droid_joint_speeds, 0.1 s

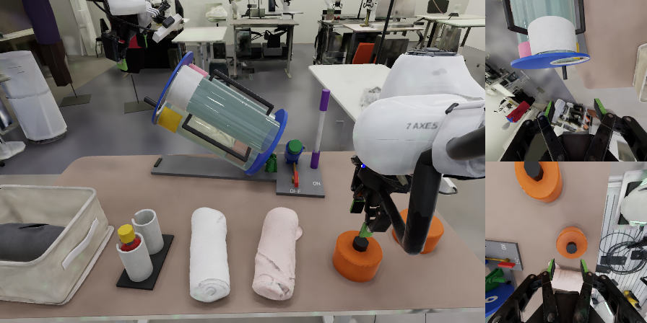R joints 3 -43 18 -159 15 119 102, 308 -283 133, 3 4 -100, -100 2 -3, 60. L joints -15 -3 -7 -94 22 111 80, 610 236 404, 44 19 -88, -87 34 -36, 86. Camera -94 -39 568, 82 1 -57, 0 -100 -2

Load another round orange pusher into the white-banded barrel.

[-0.01, -0.01, 0.02, -0.01, -0.04, -0.08, 0.01, 0.30, 0.00, 0.00, 0.00, 0.00, 0.00, 0.00, 0.00, 0.00]
